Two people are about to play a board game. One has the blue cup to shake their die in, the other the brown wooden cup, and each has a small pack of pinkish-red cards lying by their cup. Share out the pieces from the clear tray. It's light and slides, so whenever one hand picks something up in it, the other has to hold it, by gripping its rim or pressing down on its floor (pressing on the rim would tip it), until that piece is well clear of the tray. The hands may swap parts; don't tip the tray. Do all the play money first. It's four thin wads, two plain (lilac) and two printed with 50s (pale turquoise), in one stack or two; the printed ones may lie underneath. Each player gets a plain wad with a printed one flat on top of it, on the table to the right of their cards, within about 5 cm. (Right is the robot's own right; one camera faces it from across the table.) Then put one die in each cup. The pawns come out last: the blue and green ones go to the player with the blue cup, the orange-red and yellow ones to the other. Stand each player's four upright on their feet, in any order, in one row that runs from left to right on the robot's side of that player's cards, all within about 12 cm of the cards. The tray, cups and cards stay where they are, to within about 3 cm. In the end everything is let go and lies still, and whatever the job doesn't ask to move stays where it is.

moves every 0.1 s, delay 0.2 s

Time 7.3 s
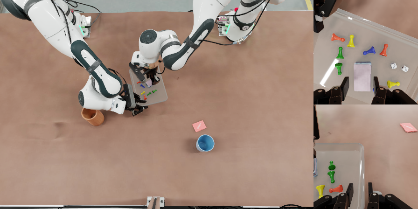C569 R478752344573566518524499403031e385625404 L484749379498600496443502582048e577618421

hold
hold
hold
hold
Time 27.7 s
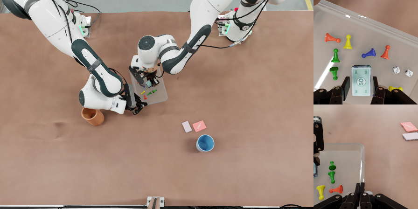C569 R478752344572567518524500403004e385625404 L484754379500600500444500583045e575622419

hold
L501501500500500500460
L501501500500500500460
L500501500500500500460
L500501500500500500467
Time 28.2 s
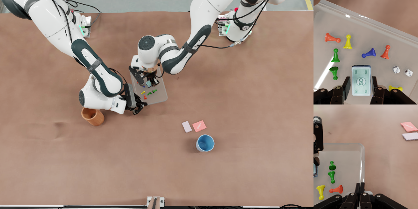C569 R478752344572567518524500403004e385625404 L484754379500600501444500583033e575622419

L500501500500500500467
L500501500500500500467
hold
hold
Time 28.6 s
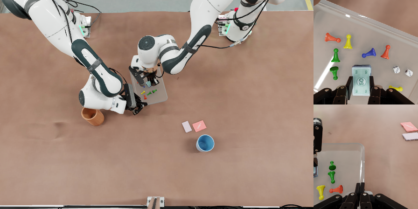C569 R478752344572567518524500403004e385625404 L484754379500600501444499583033e575622419

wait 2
L500495500
L500490500
L500478500
L501467499
L508458492499506500490
L515452486499512500490
L530456469499525500490
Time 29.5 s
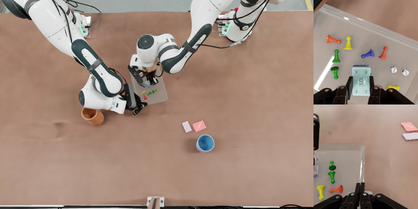C569 R478752344572567518524500403004e385625404 L483751379500600501444499583033e576621419

L542463455500536500490
L553478442500546500490
L559490435500552500490
L561499432500556500490
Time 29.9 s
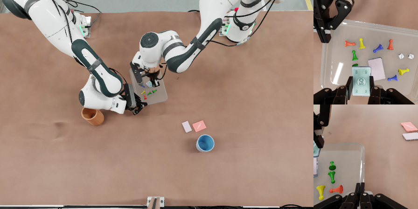C569 R478752344572567518524500403004e385625404 L490739368500600500469500595033e583617418

L560503431499559499490
L556508431498560499490
L551510430498560499490
L547518429498559500490
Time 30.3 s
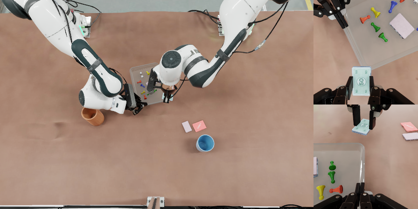C569 R478752344572567518524500403004e385625404 L512738344500600502535498594033e595618410

L546524429498558500490
L538530438498549500490
L530534448499541500490
L515532467499527499490
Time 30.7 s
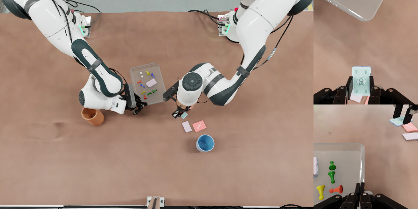C569 R478752344572567518524500403004e385625404 L529743323500600501581500558033e603625401

L504529481499517499490
L496522492498509498490
L494516496498506498490
L495510497497504498490
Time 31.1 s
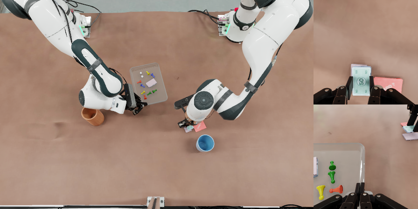C569 R478752344572567518524500403004e385625404 L534752315499600502592500540033e607633395

L496507496497503498490
L497504496497502498490
L497502495497502498490
L497502496496502498490
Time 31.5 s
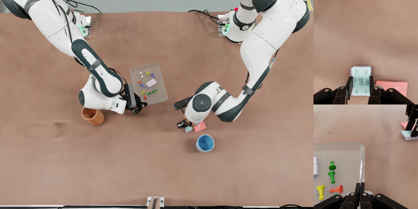C569 R478752344572567518524500403004e385625404 L534755315499600503593500538033e606636394

L497502496496502498490
L497502497497502498490
L497502497497502498490
L498502496497502498490
L498502496497502498490
L498502496497502498490
L498502497497502498490
L498502497497502498490
L497502497497502499490
L498502497497501499490
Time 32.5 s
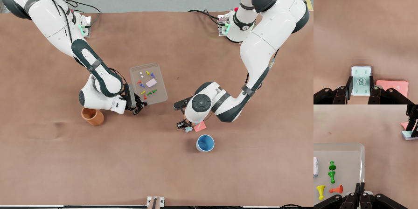C569 R478752344572567518524500403004e385625404 L533755315499600502593500537033e606636394

L499502497497501499490
L499501497
L499501497
L498502497
L498502497
L498502497
L498502497
L498502497
L499501498
hold
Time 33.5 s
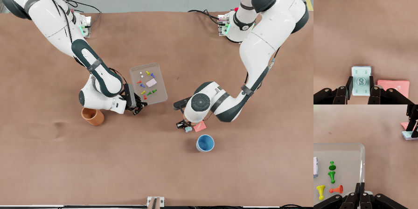C569 R478752344572567518524500403004e385625404 L533756315500600501593500536033e606636394

hold
hold
L502500499
hold
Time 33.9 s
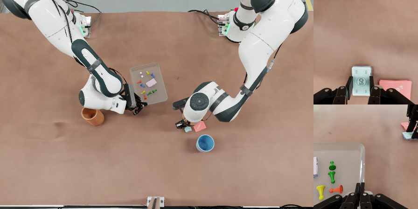C569 R478752344572567518524500403004e385625404 L532756315500600500594500535033e605636394

hold
hold
hold
R500500500500500500523 L500499501500499499514
R500500500500500500523 L501499501500499499512
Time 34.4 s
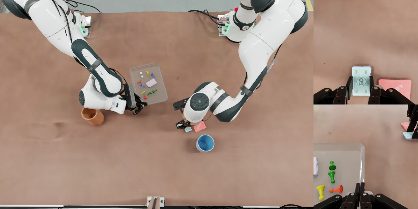C569 R478752344572567518524500403004e385625404 L533756314500600500593500536033e605636394

R500500500500500500523 L501499501500500500512
R500500500500500500511 L501499500500500500506
L502499500
L502499500
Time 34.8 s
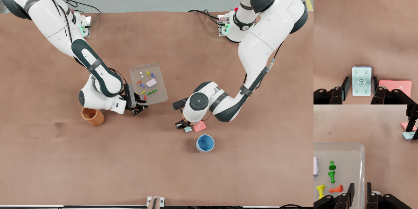C569 R478752344572567518524500403027e385625404 L532756314500600500593500536045e605636394

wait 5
R500495500
R500490500
R500479500 L501494501
R500469500 L501489501
R501460506499500503500 L501478501
R502455514499499506500 L500470503
R503462532497497516506 L495463514504505501500
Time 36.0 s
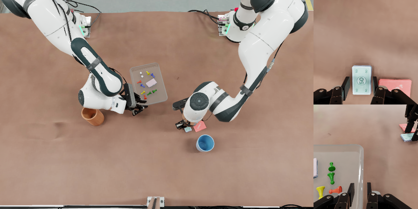C569 R479749343572567517524499403027e385623406 L533755314500600499593500536045e605636394

R503471547494495524506 L491461526509509502500
R505483559489490532518 L480466548517513505495
R506490566486487535513 L471473565523514507495
R506498567483484536516 L462481578529511509488
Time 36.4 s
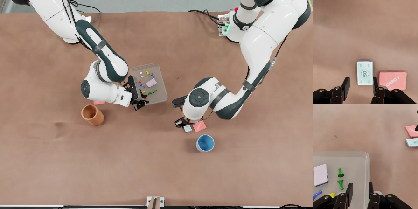C569 R481741351555581518531500405033e389615416 L530745317500600502595499531044e605632396

R503504564482483535505 L456486585532507510492
R500511553483484529500 L452490586533504511491
R498516544485486525500 L449494583533503512500
R493518527490491517500 L453501571530502511500
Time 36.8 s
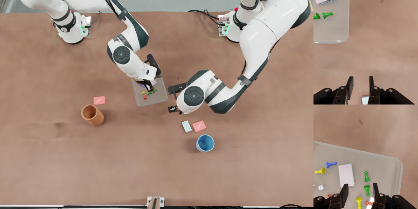C569 R486742372518598508549498413049e399610430 L519739340496596529597497523032e605632396

R491519513494495511500 L458506561527502511500
R490518501497498506500 L468511541521502509500
R490517495498500503500 L476512527515501508500
R493512494 L483509515511501507500
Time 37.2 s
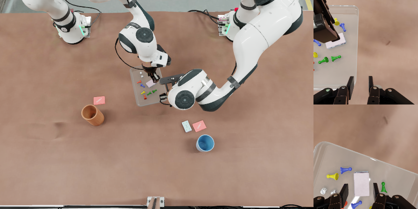C569 R486746380505600500557497418049e405610437 L510741357491587548598498522030e604636394

R496509496 L487506509508501506500
R498505498 L489501506506501505500
R498503499 L489498505505501505500
R499501499 L489496505505501505500
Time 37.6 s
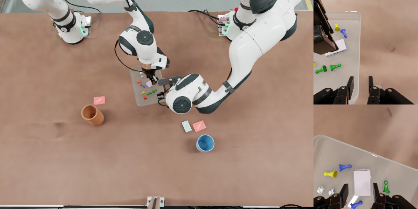C569 R484750379503600499557498418049e406612436 L508747361489584554598498522030e602642392

R499501499 L490495505505501505500
R499501499 L490495506505501505500
R499501499 L490495506505501505500
R499501499 L490496506505501505500
R498501499 L490496506505501505500
R498501500 L490496506505501505500
R498501500 L490496506505501505500
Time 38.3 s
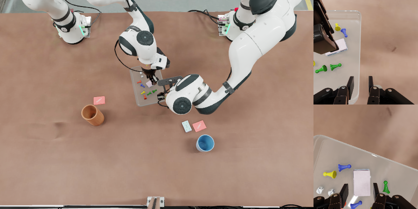C569 R485750379503600499557497418049e406612436 L508747361489583554598498522030e602642392

L490495506505501505500
L491496505504501504500
L494497504503501502500
L496497504503501501500
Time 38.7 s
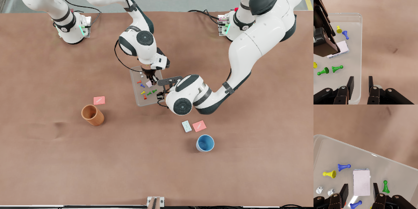C569 R484750379503600499556497418049e406612436 L506746362487582556598501521030e602643392

L496496503
L497496503
L497497502
L497497503
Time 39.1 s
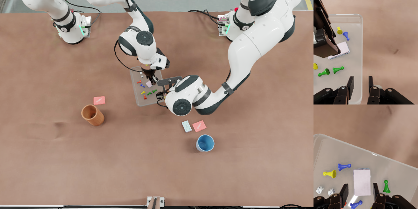C569 R484751379503600498556497417049e406612436 L506746362488582556598500521030e602643392

L497497503
L497497503
L497497503
L497497503
L497497503
L498498502
L498499502
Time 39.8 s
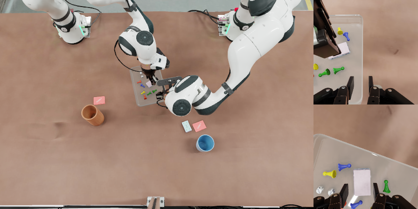C569 R484751379503600498556497417049e406612436 L506746362488581557598500521030e602644392

hold
hold
hold
hold
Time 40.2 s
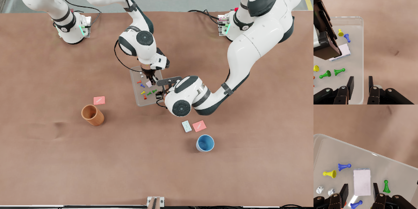C569 R484751379503600498556497417049e406612436 L505746363487581558598501521030e601644392

hold
R501500500 L500504500
R501500499 L500508500501499500500
R502500499 L500514500
R503500498 L500518499502498500500
R503500498 L500519498
R503500498 L500518497501498499500
R503500498 L500515496
